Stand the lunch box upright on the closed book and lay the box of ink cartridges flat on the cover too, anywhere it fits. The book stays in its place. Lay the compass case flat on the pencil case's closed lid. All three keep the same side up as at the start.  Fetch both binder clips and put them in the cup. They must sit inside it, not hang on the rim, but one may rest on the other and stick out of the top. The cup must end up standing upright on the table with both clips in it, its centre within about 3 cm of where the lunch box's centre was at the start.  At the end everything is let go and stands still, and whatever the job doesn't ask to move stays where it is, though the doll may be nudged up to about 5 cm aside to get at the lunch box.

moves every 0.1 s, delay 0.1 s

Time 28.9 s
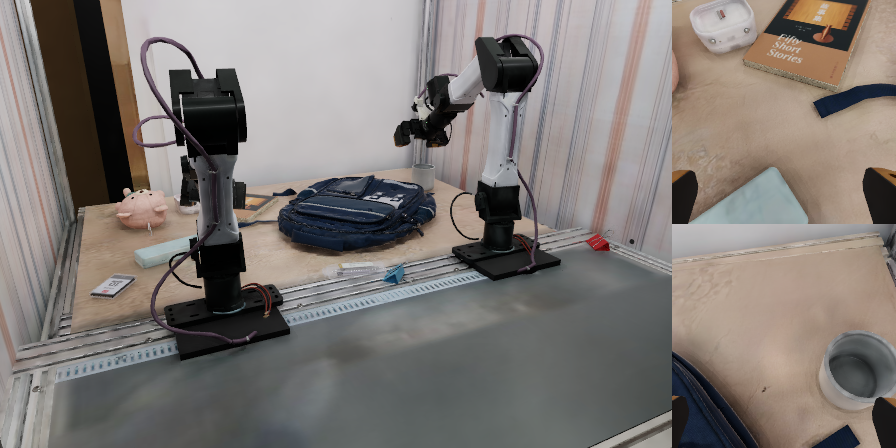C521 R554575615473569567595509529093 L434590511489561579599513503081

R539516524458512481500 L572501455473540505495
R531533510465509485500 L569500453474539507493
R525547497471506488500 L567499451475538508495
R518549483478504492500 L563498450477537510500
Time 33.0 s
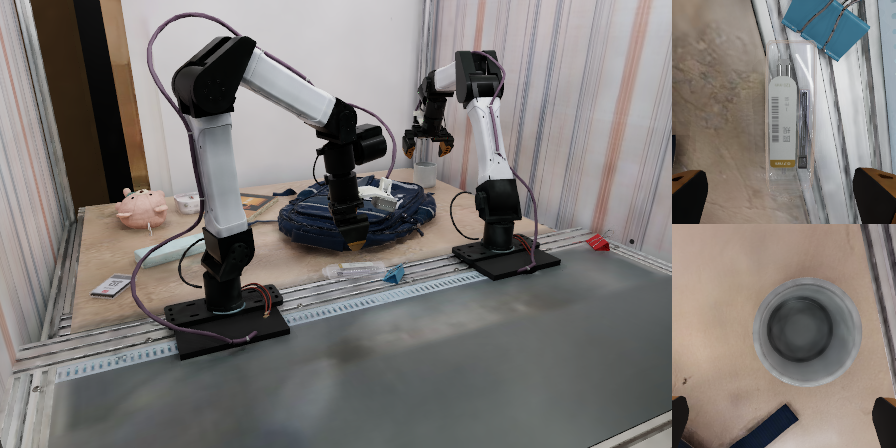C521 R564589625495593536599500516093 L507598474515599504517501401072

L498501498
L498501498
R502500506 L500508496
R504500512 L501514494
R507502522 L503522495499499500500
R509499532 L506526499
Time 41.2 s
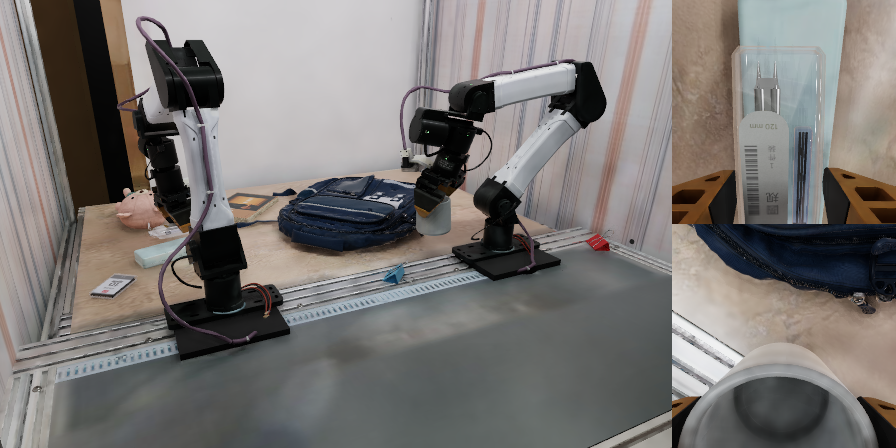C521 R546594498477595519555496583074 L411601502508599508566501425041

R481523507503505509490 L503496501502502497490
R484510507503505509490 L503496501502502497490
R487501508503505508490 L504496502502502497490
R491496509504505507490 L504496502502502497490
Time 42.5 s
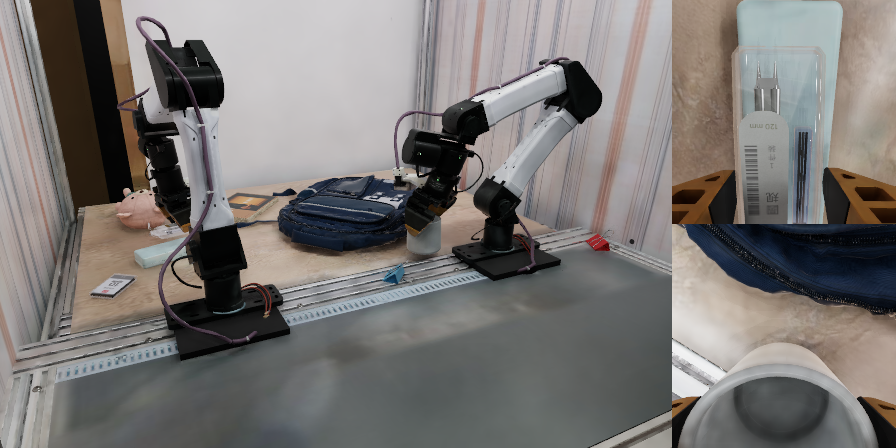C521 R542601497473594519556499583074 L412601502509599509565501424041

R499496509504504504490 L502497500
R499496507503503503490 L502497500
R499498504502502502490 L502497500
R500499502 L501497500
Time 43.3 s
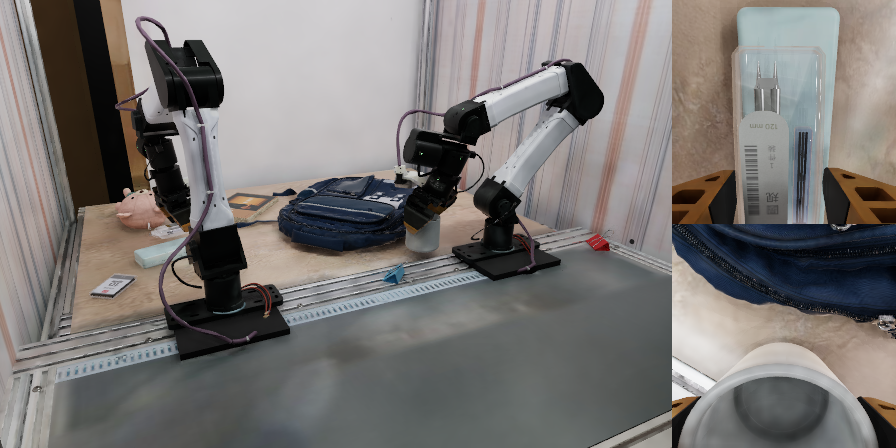C521 R542600499471593523558498581074 L412601502511599510564501423041

L500497499
L500497499
L500497499
L500497499
L500498499
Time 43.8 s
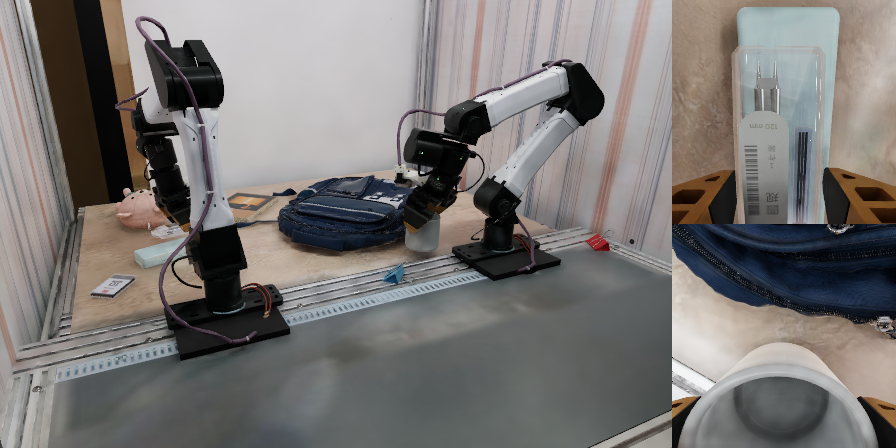C521 R542600500471593523559498581074 L412601502511599511564501424041

R498503501 L501501497
R497507501 L501505494
R495510501 L501511494
R494513501 L501516494
R494513500 L499517499
R494513499 L497517504
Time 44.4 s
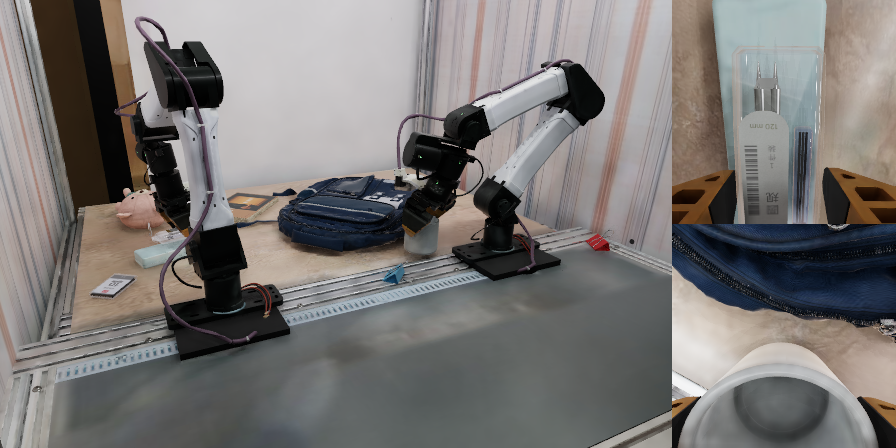C521 R541602501470593524560499580074 L413604500513599508565498424041

R495508498 L497513505
R495505498 L497511504
R498504499500498499520 L498510502500500501519
R498504499500498499520 L499509501500500501519
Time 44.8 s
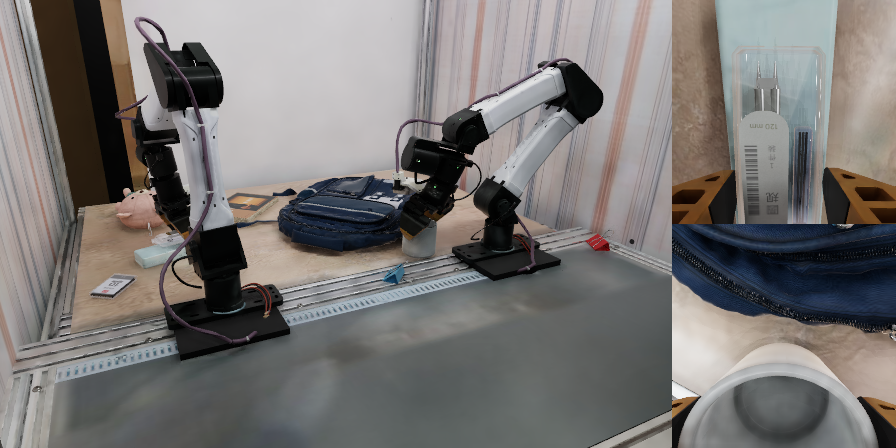C521 R540604501469592524561500580079 L412605501511599510565501424045

R499504499500497498514 L500509501499500500514
R501505499500497497500 L500509500
R503505499500497496500 L500509500
R503506499500497496500 L500509500
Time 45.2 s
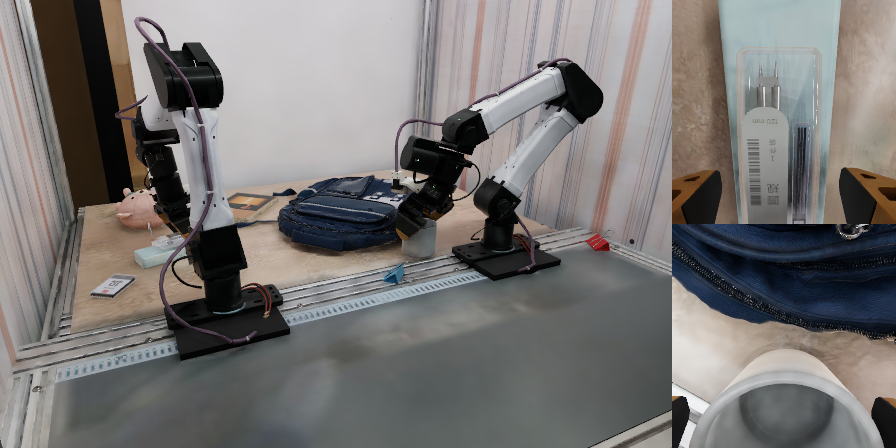C521 R539604501468592524561501579092 L412605501511599511565501424058

R505498499500497496500 L501501499
R507491499500497496500 L502492497
R510472498500497496500 L504471493
R513453498500497496500 L505450490
R507444486503494499494 L495443472501491501508
R504448476507492499494 L487448452501482499508
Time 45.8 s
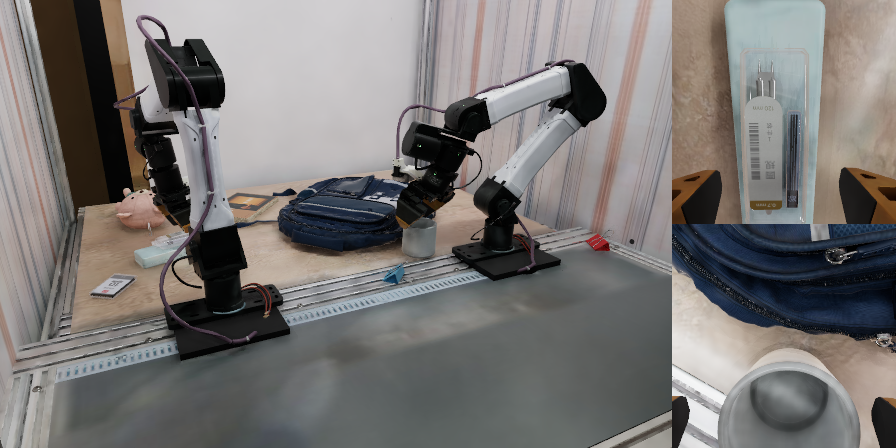C521 R538594500464590523560503580091 L412597500511599512565502424060

R497473458511488501488 L479472429499471496515
R489492449514489505491 L476491422498467494511
R487512448513492508495 L476506422499465493507
R483515448509494514500 L476510425500466494500
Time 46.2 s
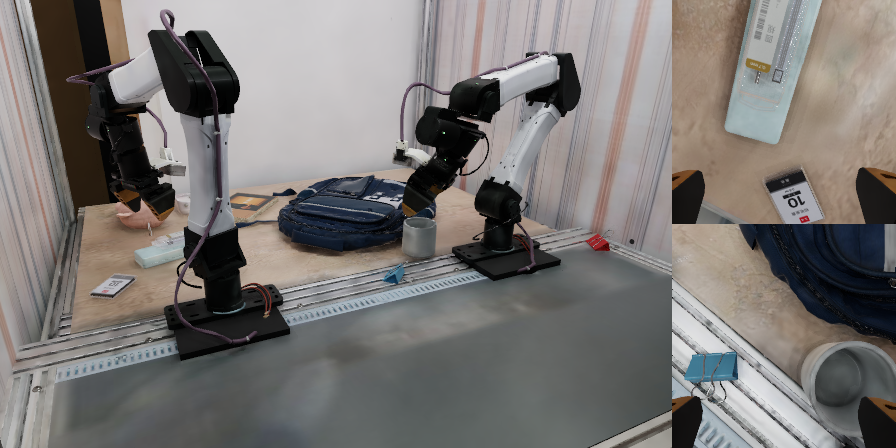C521 R536587481455586525541495591079 L399587476506598518589503455076

R481520461503498516500 L479520443502473496500
R483530473501500513500 L482530460502480498500
R488533487501502507500 L488534483502491500500
R490528491500501504500 L487532498502497502500
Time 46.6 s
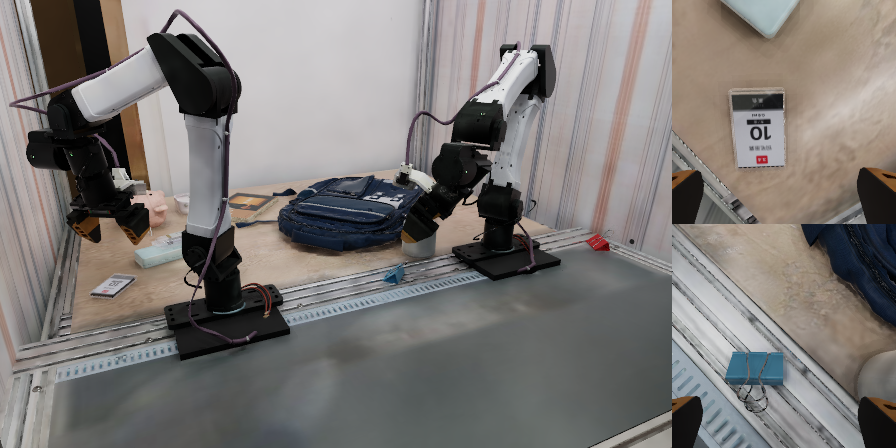C521 R532595472445579527539496592079 L394594458505598520598498482077

R492516493499500503500 L488523504502500502500
R495508495 L491515504
R498505497 L494509504
R501505499503499499500 L497508503
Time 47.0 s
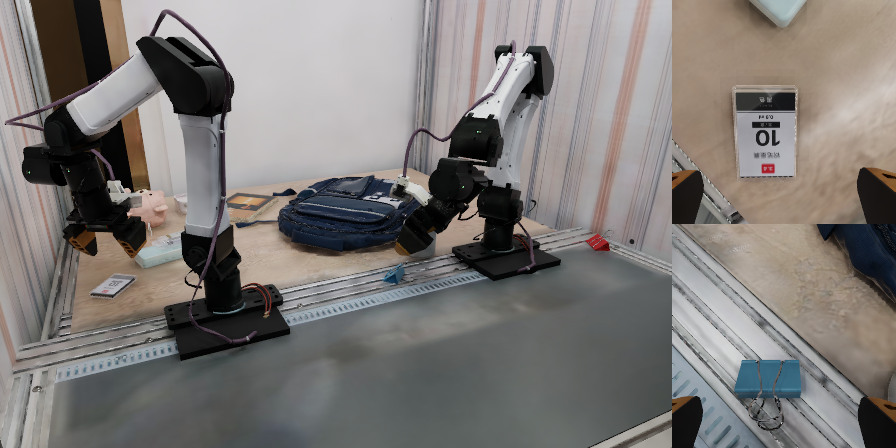C521 R530597469441577524540502592079 L392598459504598521598500482077

R502506501504499498500 L498508502
R503506502504499498500 L499508501
R503506502504499498500 L500508501
R503506502504499498500 L500508501
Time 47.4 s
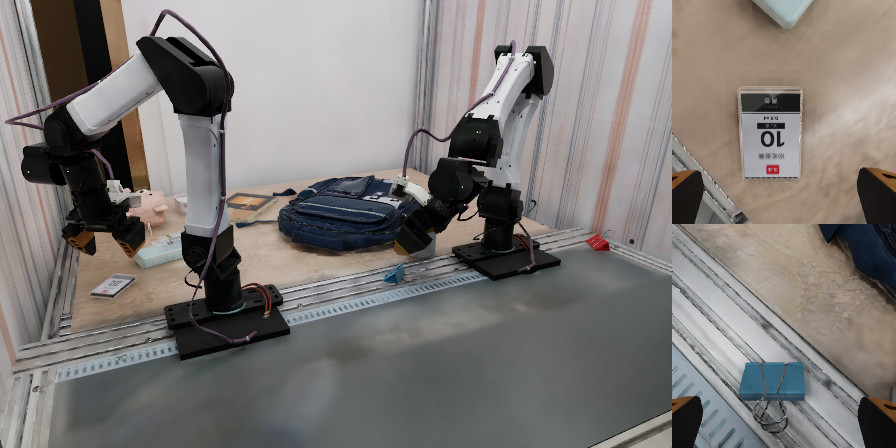C521 R530597469441577524540502592079 L392598459503598521598500482077

R503506502504499498500 L500508501
R503506502504499497500 L499508501
R503506503504499497500 L500508501
R503507503504499497500 L500506501
R504506502504499497500 L499505501
R504506502504499497500 L499505501
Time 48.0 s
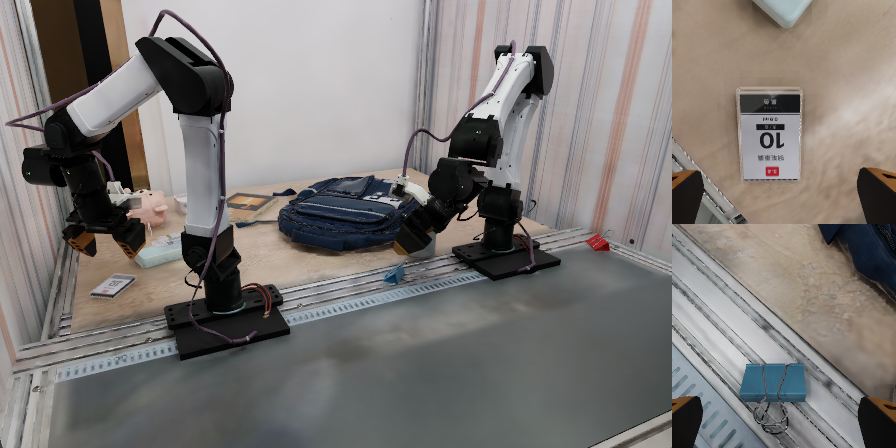C521 R530597469441577524540502592079 L392598459503598521598500482077

R504506502504499497500 L499505501
R504506502504499497500 L499505501
R504506502504499497500 L499505501
R504506503504499497500 L500505501
R504506503504499497500 L500504501
R504507503504499497500 L500503501
R504507503504499497500
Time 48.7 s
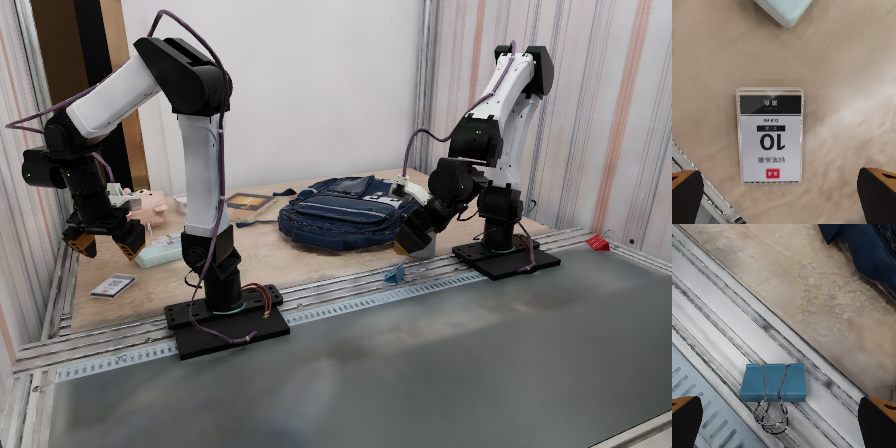C521 R530597469441577524540502592079 L391599459504598521598500482077

R504507502504499497500
R504506502504499497500
R504506503504499497500
R504506503504499497500
R504507503504499497500
R504506502504499497500
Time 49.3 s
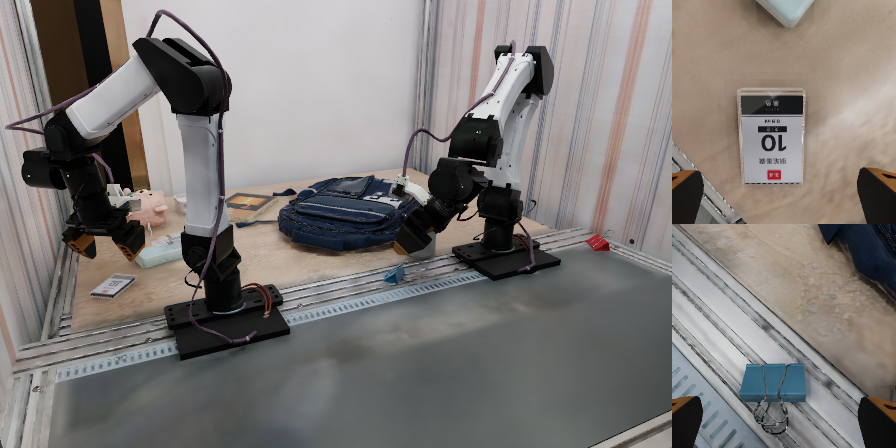C521 R530597469441577524540502592079 L391600459504598521598500482077

R504506502504499497500
R504506503504499497500
R500512500504499497500 L500506499
R496518498504498497500 L499513499
R495527497504498497500 L498521499500501500500
R494531496504498497500 L495524500
R495532497503498498500 L491525501
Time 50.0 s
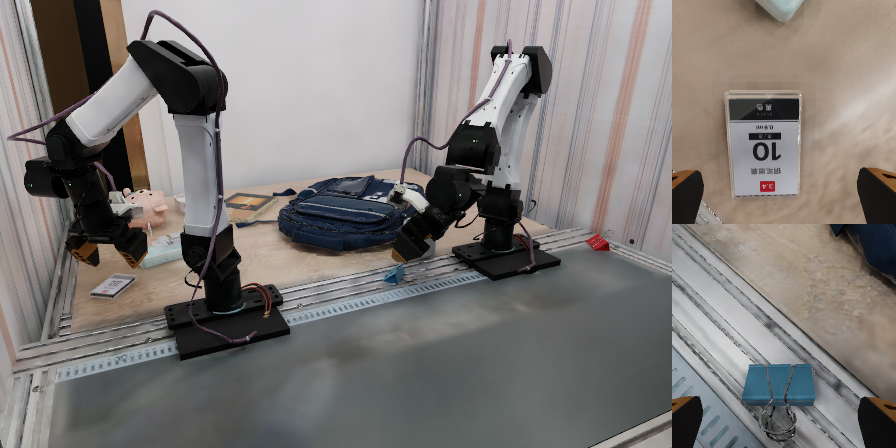C521 R528603468441577525540501591079 L392606459506598521598498481077

R494531497503498498500 L489524502501501503500
R496527499502497498500 L489521502501501504500
R496525500502497498500 L491519502501501504500
R498517500502497498500 L492511502501500503500
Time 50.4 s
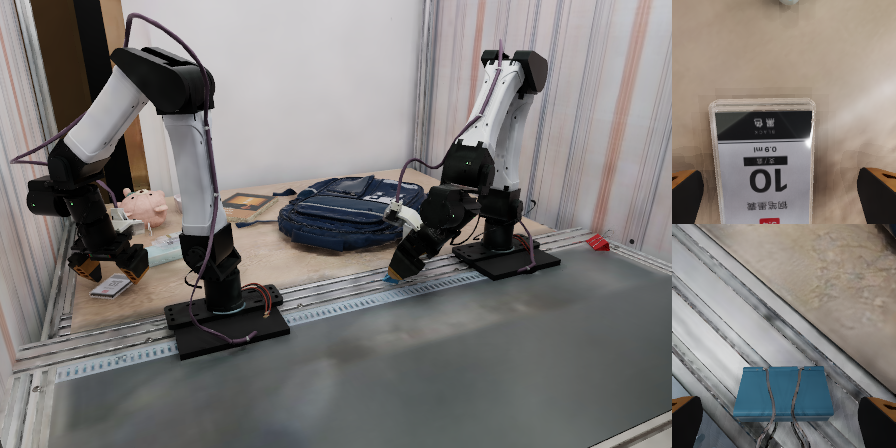C521 R527610468441577525541501591079 L391613459506598521598498481077

R500512500502497498500 L493505501
R501508500503497497500 L494501501
R503508502503498497500 L496501500
R504508503504498496500 L498500500
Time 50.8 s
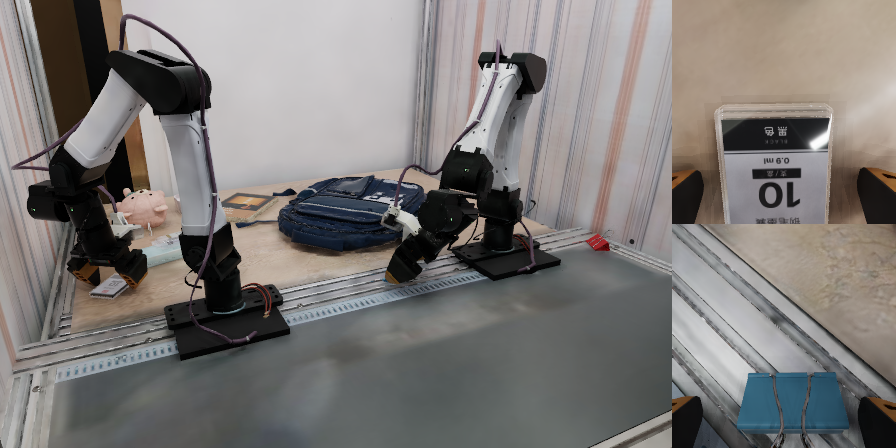C521 R526611467440576524540503591079 L390615460504598522598500481077

R504509503504498496500 L498500500
R505509503505498496500
R505509504505498496500
R505508504504498496500
R504508503504498496500
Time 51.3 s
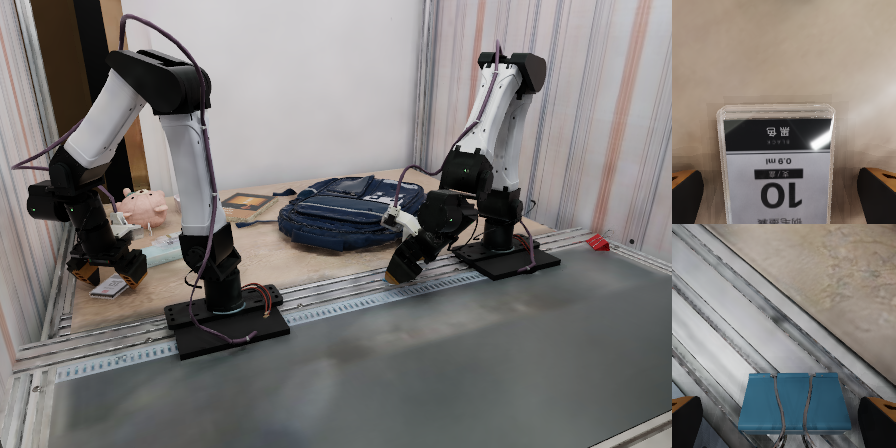C521 R526611467440576524540503591079 L390615460504598522598500481077

R505508503504498496500
R505508503504498496500
R505508503504498496500
R505508504504498496500
R505508503504498496500
R504507503504498496500
R504507503504498496500
R504506503504498496500
